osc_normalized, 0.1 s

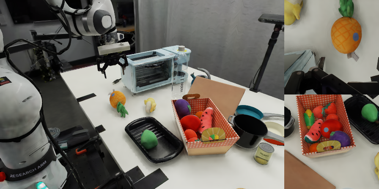R 403 286 171, 3 -1 -100, -96 26 -3, 88. Camera 95 -462 512, 46 74 -50, 83 -55 -4

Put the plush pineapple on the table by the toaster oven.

[0.001, 0.000, -0.005, 0.000, 0.000, 0.000, -1.00]
